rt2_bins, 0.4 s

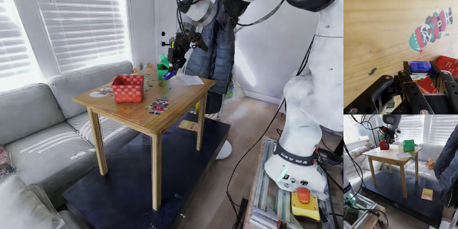R 562 -37 109, 4 54 -84, 10 84 54, 32. Camera 145 670 366, 44 -73 -52, -86 -51 1

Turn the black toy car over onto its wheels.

0 114 136 129 147 176 105 254
